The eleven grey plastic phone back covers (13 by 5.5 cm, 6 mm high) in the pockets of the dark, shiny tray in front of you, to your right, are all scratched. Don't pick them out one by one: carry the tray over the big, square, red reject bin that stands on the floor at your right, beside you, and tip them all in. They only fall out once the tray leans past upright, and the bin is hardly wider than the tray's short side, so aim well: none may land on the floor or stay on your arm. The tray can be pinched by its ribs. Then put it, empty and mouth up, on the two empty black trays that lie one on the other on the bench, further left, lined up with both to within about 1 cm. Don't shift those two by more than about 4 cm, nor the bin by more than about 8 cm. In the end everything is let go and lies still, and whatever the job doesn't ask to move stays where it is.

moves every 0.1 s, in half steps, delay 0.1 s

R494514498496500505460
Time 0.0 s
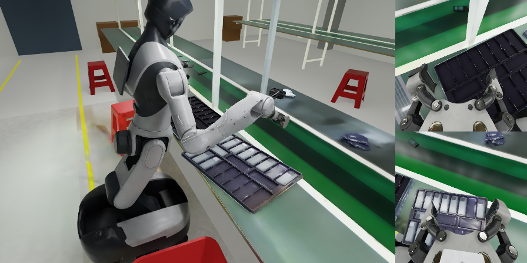C531 R593643507555562557572501430121e493645462 L484664699582557501501500400121e388653639

R488528493492502510460
R474558485481504520460e484466456
R463580480473506528460e482452445
R454596474470504531463
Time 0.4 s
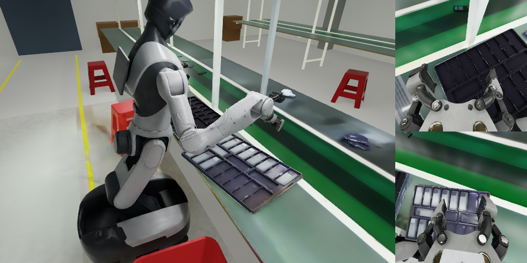C531 R590651505550571550569503428070e491643458 L484664699582557501501500400121e388653639

R452598474470504531477
R452596474472504532492e498452462
R452596475472504532500e504440458
R451602467469504533500
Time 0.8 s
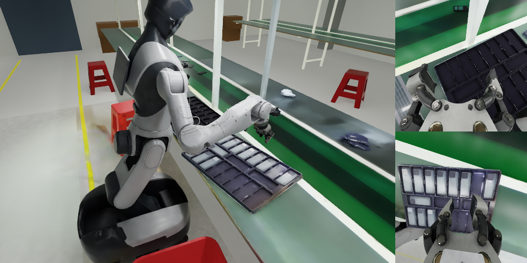C531 R581670501533588533566503425040e490635451 L484664699582557501501500400121e388653639

R452602469470504531500
R455602473472506532500e532460492
R456604475472506530500e541468500
R467590471474504526500
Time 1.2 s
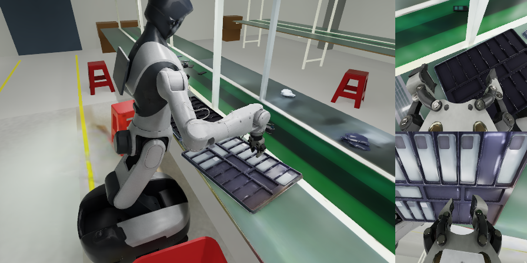C531 R571691495513598513562502422040e494629449 L484664699582557501501500400121e388653639

R476578484481502520500
R490552498491502511500e524506516
R490538502494502508500e521490507
R500514494
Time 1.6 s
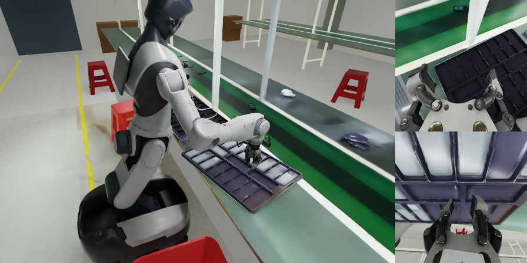C531 R566706492500600501561501421040e499629452 L484664699582557501501500400121e388653639

R502502496
hold
hold
hold
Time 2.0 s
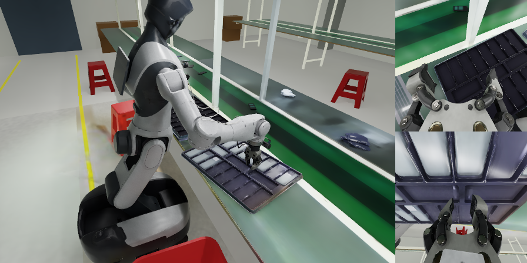C531 R566707492499600500561500421040e500628452 L484664699582557501501500400121e388653639

hold
R498512499
R494522500503502499500
R490526498e501486492
R493516497e506480492
R499510491
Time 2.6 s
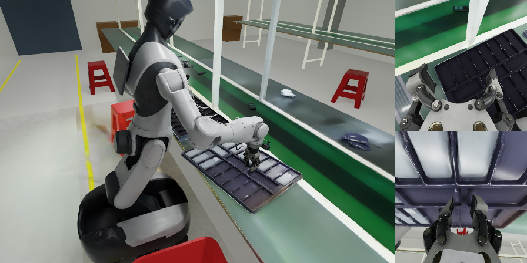C531 R565710492500600502560501420040e500628452 L484664699582557501501500400121e388653639

R504510495
R501514498
R499514502
R499512502e507490499
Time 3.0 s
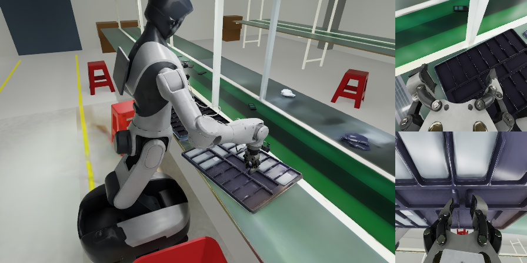C531 R565712491500600501560501420040e501627451 L484664699582557501501500400121e388653639

R500512500e509488499
R502506494
R503502497
hold
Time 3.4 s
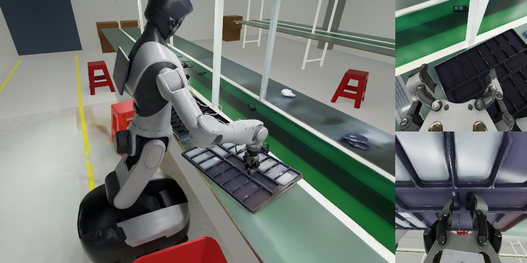C531 R565714492500600501560501420040e502626451 L484664699582557501501500400121e388653639

hold
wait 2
R500500500500500500460
R500500500500500500460
R500500500500500500474
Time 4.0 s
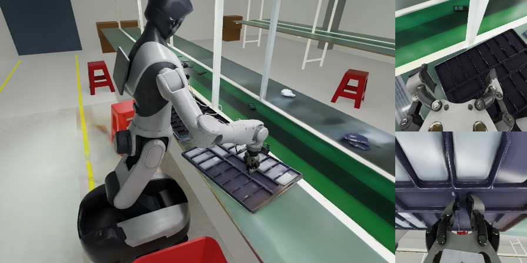C531 R565714491500600501560501420020e502626452 L484664699582557501501500400121e388653639

R500500500500500500486
R500500500500500500486
R500502500500500500486
R500496500
R500490500
R500474500
R502460501
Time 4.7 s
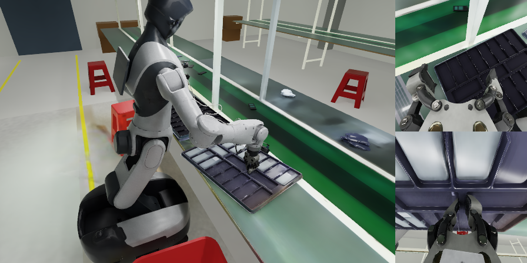C531 R565713491499600501560501420014e502625451 L484664699582557501501500400121e388653639

R504456500
R504458500e505464487
R504474500e506472492
R506486496
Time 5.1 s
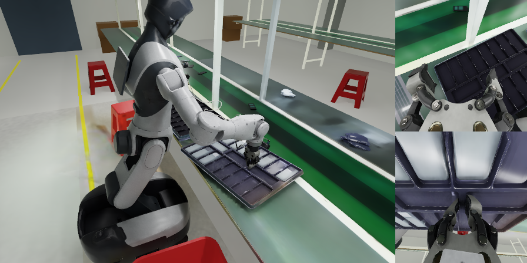C531 R565706492499600501560501420014e502621449 L484664699582557501501500400121e388653639

R503494499
R502496501
R501496503
R502496501
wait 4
R506492492
R508484480
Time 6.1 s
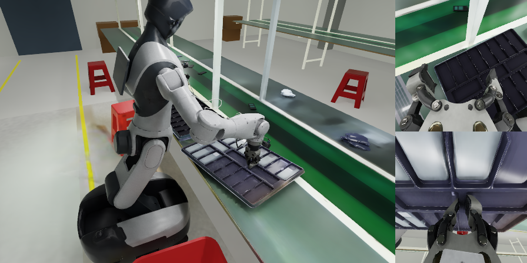C531 R565705491500600501560501420014e503618449 L484664699582557501501500400121e388653639

R517468453
R524456432496500498490
R527438405494498498490
R524426391494496498490
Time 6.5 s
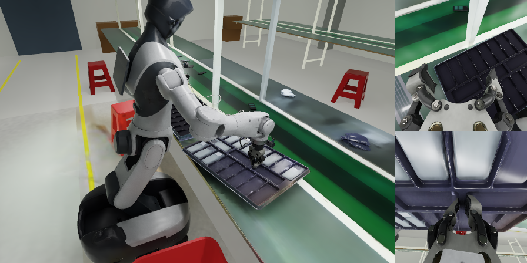C531 R568698482500600501561501421014e502611446 L484664699582557501501500400121e388653639

R516420379490496494490
R504420380488494493490
R485422381485492494490
R475424383483490493490
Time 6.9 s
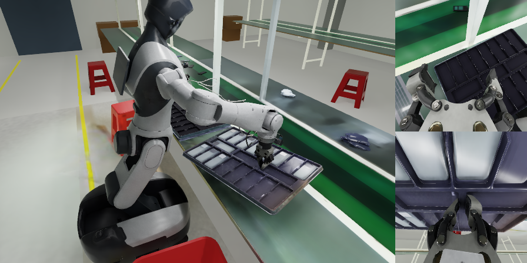C531 R571683462505600498565496424014e498591442 L484664699582557501501500400121e388653639

R457426385480488490490
R449426390480488485490
R434428394478486484490
R425432399478486484490
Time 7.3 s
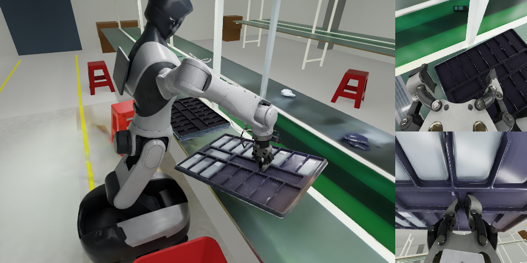C531 R564669442515598489571481432014e487566445 L484664699582557501501500400121e388653639

R415440408481486483490
R411446411482486480490
R410454415483490478490
R409460417483492478490
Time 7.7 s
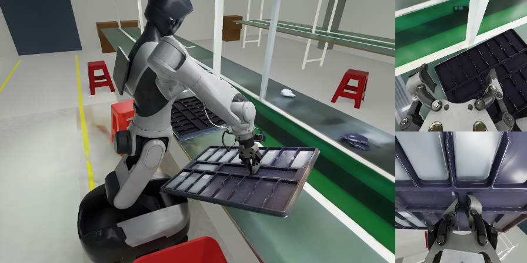C531 R548658425531593479575463445014e467552450 L484664699582557501501500400121e388653639

R408468418484494476490
R409474417483496473490
R407488416484496472490
R407498418484496470490
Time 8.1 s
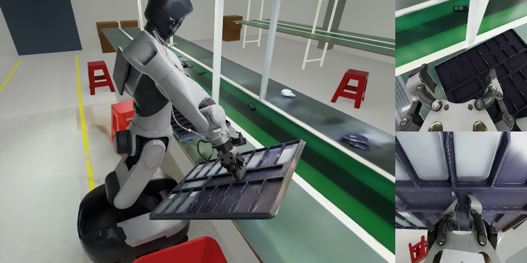C531 R532652409549582472570443456014e447549456 L484664699582557501501500400121e388653639

R405510417484498470490
R407518416484498470490
R408528418484498470490
R412534420483496469490
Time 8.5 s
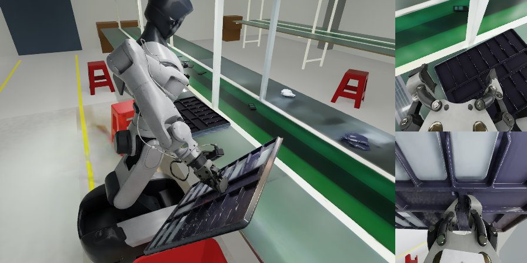C531 R516653394568565466556424467014e433557457 L484664699582557501501500400121e388653639

R417538429483496469490
R425540436483496469490
R440540447482496466490
R450540453482498466490
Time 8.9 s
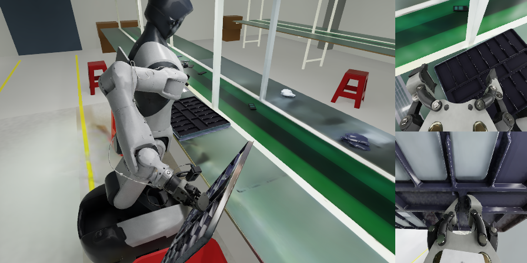C531 R501659381583542463538409481014e423575454 L484664699582557501501500400121e388653639

R462536467484498470490
R470532472486498470490
R476526479486500472490
R480524481487502475490
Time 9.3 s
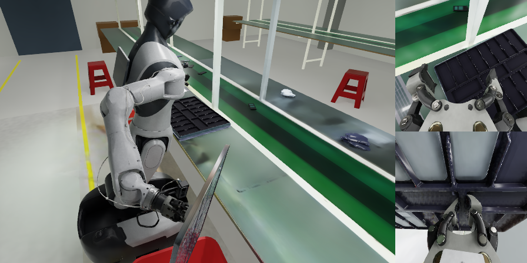C531 R494665375591519462517402492014e419598453 L484664699582557501501500400121e388653639

R486518488491502481490
R489516489492502484490
R492510492493500486490e506564516
R494508493495502487490e508560516
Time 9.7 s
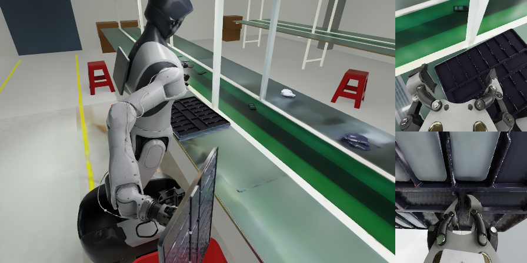C531 R491668373592504462504400498014e421613455 L484664699582557501501500400121e388653639

R493504491495504487490
R494506493494502489490
R496504494493502491490
R500504496495500491490
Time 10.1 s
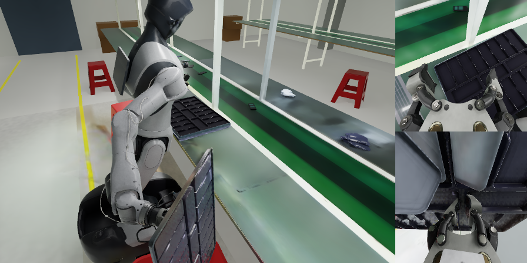C531 R490670372592495461495400502014e423622457 L484664699582557501501500400121e388653639

R499504497495500491490
R498504495495502491490
R500504496495502491490
R502504496495500491490e525538508
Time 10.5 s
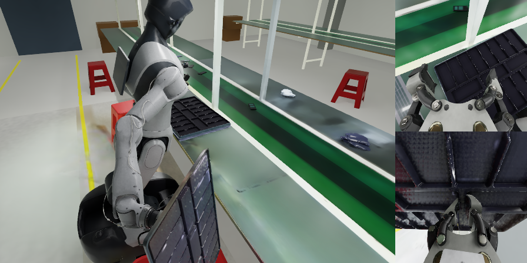C531 R489671372591488461489401504014e426628458 L484664699582557501501500400121e388653639

R502504496495500491490e527540507
R498502495496504490490
R500502496498502495490
hold
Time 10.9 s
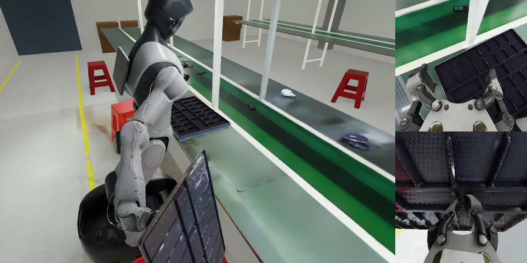C531 R489672372590482461483402507014e430634459 L484664699582557501501500400121e388653639

R502496496
hold
hold
R501506492501500507490
R501514487505500513490
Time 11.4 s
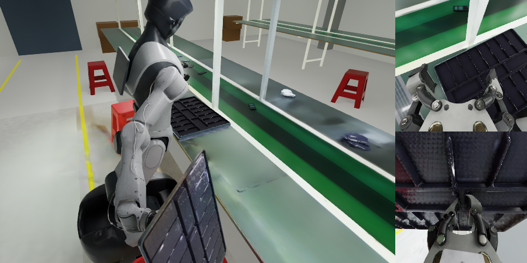C531 R489672371590482461483402507014e431634458 L484664699582557501501500400121e388653639

R502528484510500524490
R503538477512500533490
R505540478515500541490
R506538481518500544490
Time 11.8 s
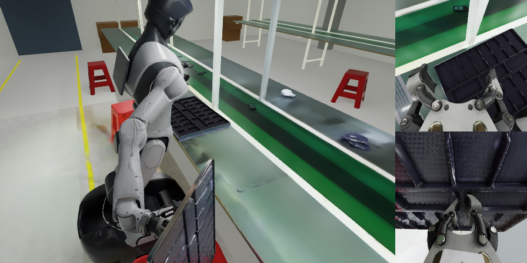C531 R490678367591501458501400499014e429628456 L484664699582557501501500400121e388653639

R506534490520500545490
R508532492520502545490
R509528499520502545490
R510526502520502545490
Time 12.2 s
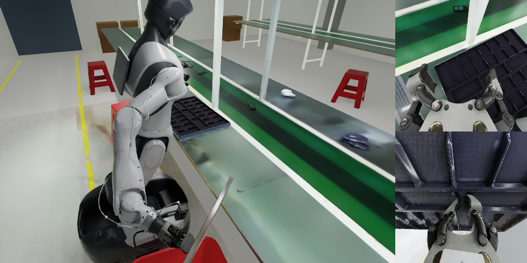C531 R491686363584535458531406483014e426614451 L484664699582557501501500400121e388653639

R512522507520502545490
R515520511521502543490
R520514515522504542490e529440477
R521514517520506541490e535446478
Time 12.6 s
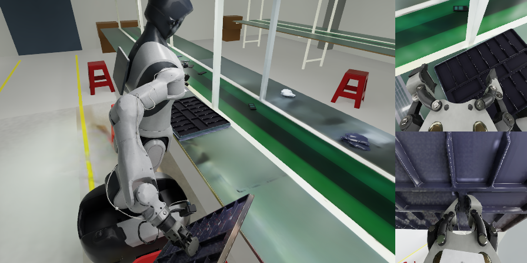C531 R492691365566566463557425467014e430599445 L484664699582557501501500400121e388653639

R527510524521506539490
R530512528522506540490
R534512532523508538490
R540512539522510535490
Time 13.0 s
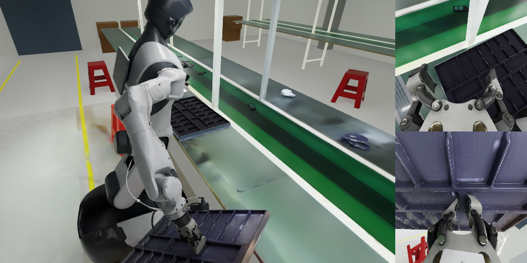C531 R497695371538589474573454449014e441590440 L484664699582557501501500400121e388653639

R551512549523514533490
R559512557524516532490
R570514566522516526490
R575514568519518523490
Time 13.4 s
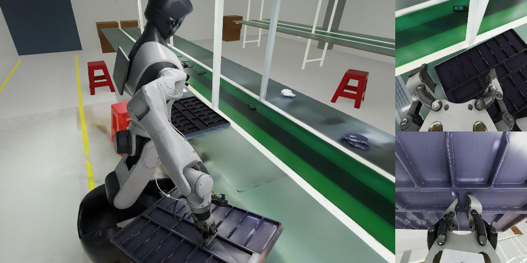C531 R505697380516598486573478435014e452589437 L484664699582557501501500400121e388653639

R579514576517520516490e580498490
R581514577513518510490e578492494
R570518581508518512490
R573518591507520509490
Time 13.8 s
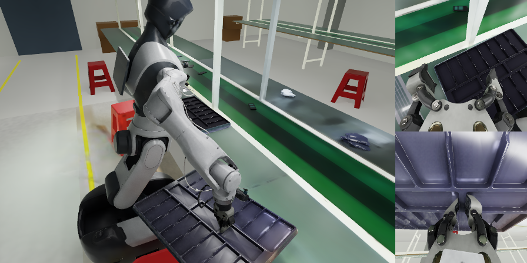C531 R521700395504600496563494422014e466590435 L484664699582557501501500400121e388653639

R579514607505522504490
R581514612504522502490
R575512622504520502490
R572510628502518501490e550508506
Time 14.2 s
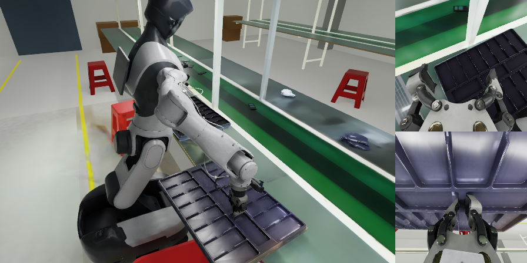C531 R536703416501600498548498412014e475592435 L484664699582557501501500400121e388653639

R561506634503516499490e546506509
R548506635502514501490
R532502637503512503490
R526498645506510502490
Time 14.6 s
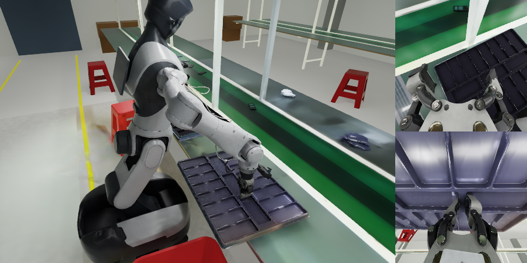C531 R547704442500600498534498406014e484594437 L484664699582557501501500400121e388653639

R514494649506506500490
R503492649508504501490
R490488650510502502490
R484486647512500503490
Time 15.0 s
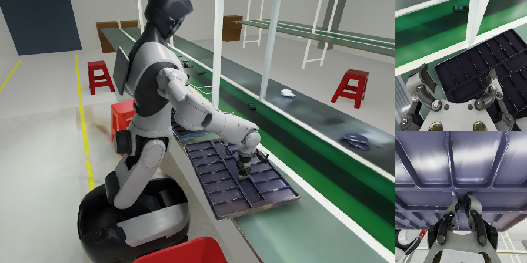C531 R549703470499600502528503404014e491597439 L484664699582557501501500400121e388653639

R473486647512498503490
R470486646510496502490
R461484646512494503490
R460484643512492503490
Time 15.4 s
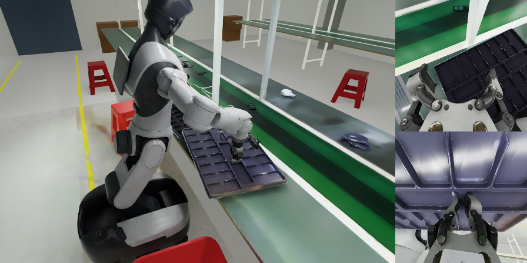C531 R543700499497599510527510404014e499600443 L484664699582557501501500400121e388653639

R456484642510492502490
R453486643510492502490
R449488643510488502490e559550551
R446490640508488501490e559560561
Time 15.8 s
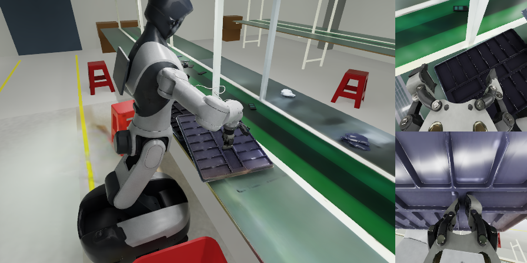C531 R535697527495599516530517406014e510605450 L484664699582557501501500400121e388653639

R441496636507488503490
R443496630505488504490
R457496619502490501490
R464500606500490500490
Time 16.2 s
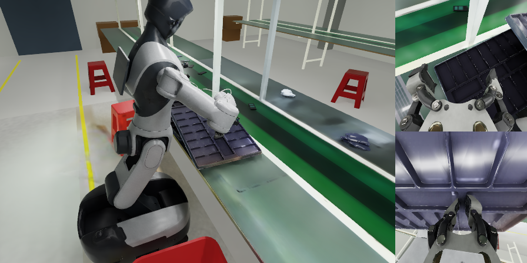C531 R524696553492598520535521409014e522613466 L484664699582557501501500400121e388653639

R478500599492488492490e586422647
R480500609493488491490e567438660
R472504614490486492490
R468508617490486492490
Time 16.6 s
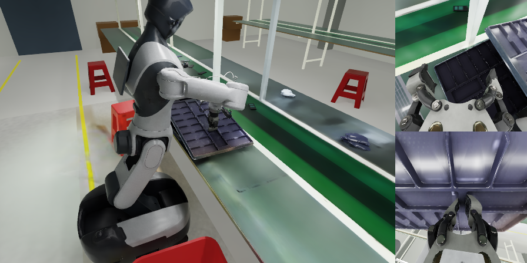C531 R518697574492598516539518410014e536603493 L484664699582557501501500400121e388653639

R461510620490488492490
R458510621490490492490e476468676
R454510621490492492490e457472671
R451508623490494492490
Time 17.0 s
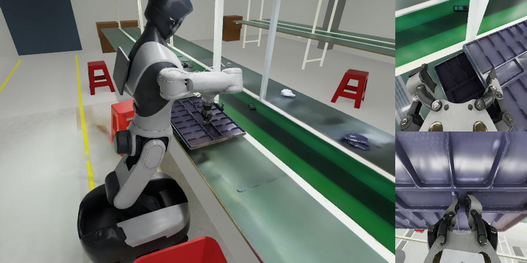C531 R508699600495600507545509411014e534598530 L484664699582557501501500400121e388653639

R445506616494496493490
R442506608498498495490
R447504591e428494594
R453500580e432498575
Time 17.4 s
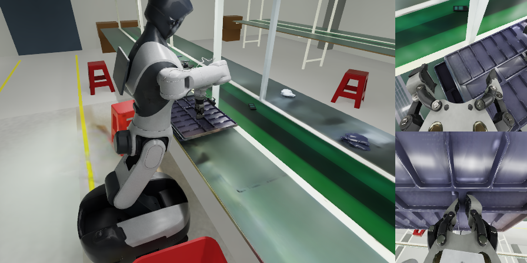C531 R497700621497600504546505411014e522597552 L484664699582557501501500400121e388653639

R468500567504500500490
R474500556508500501490
R481510540507500503490
R484518532506500502490e474506522
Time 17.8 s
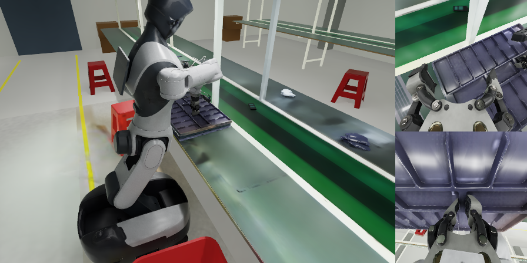C531 R492700632496600507546508411014e514598561 L484664699582557501501500400121e388653639

R493526517e478506517
R501528507
R503524503
R504518502
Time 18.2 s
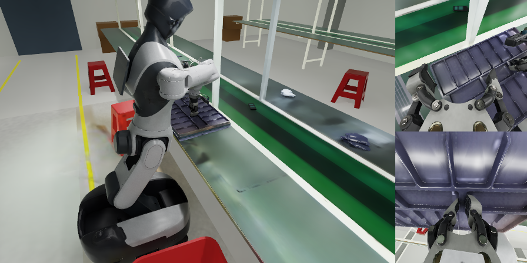C531 R490705635495599509545510411015e510601564 L484664699582557501501500400121e388653639

R504510502
R504506502
R504502502
R504502502
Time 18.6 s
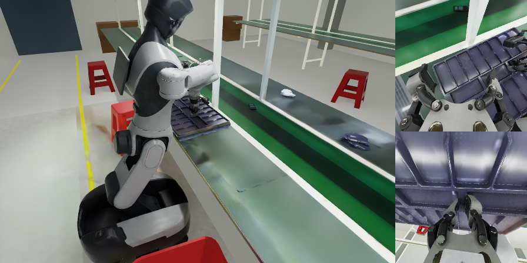C531 R490706635495599509545510412015e510602564 L484664699582557501501500400121e388653639

R504502502
R504502502
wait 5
R501498498500500500540
R501494498500500500540
R502486496500500500540
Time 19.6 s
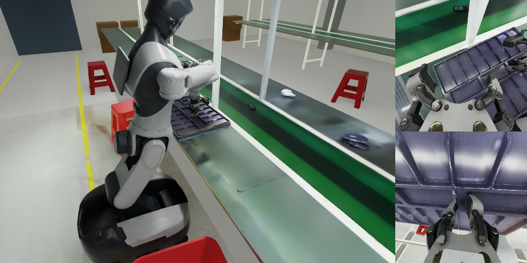C531 R490706635496599509546510412031e510601564 L484664699582557501501500400121e388653639

R502480496500500500540
R505464489499500502540
R508450482499500502540
R519432471500502500536
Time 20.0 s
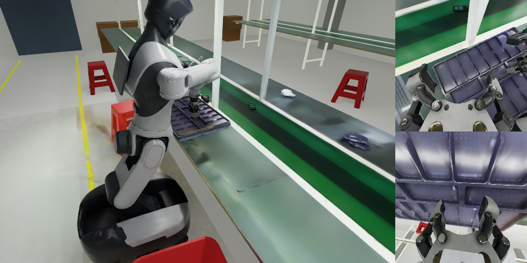C531 R490701634495599509546511412091e512597562 L484664699582557501501500400121e388653639

R523420460500502500522
R528416453500500500509e530410458
R530420450e520404456
R530442460
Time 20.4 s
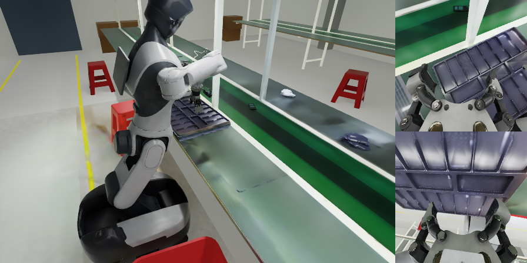C531 R494686626494599510546511412120e519585556 L484664699582557501501500400121e388653639

R520462472
R506482485e495468491
R502494494e491478501
R504500495
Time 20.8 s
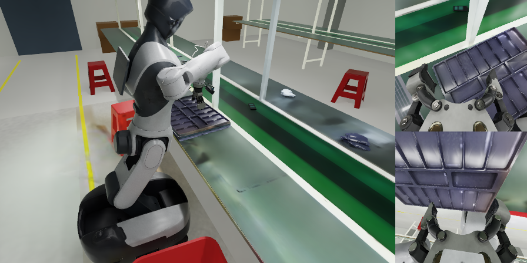C531 R497680622495599510546511412120e520576551 L484664699582557501501500400121e388653639

hold
hold
hold
hold
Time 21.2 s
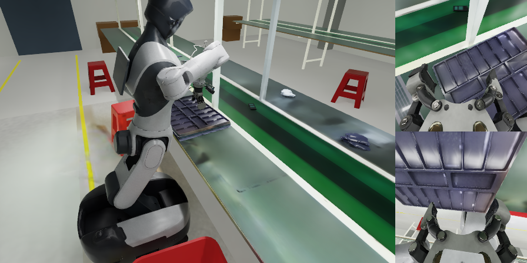C531 R497680622495599510546511412120e519575551 L484664699582557501501500400121e388653639

hold
hold
hold
hold
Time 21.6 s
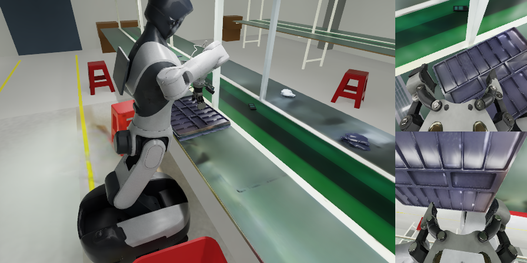C531 R497680622495599509546511412120e519575551 L484664699582557501501500400121e388653639

hold
hold
hold
hold
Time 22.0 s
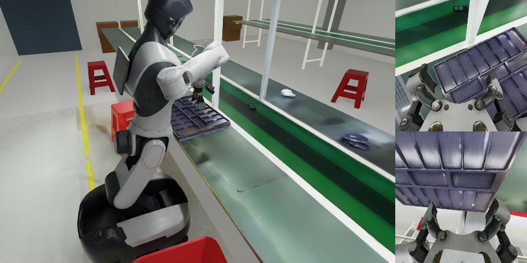C531 R497680622495599509546511412120e519575551 L484664699582557501501500400121e388653639

done
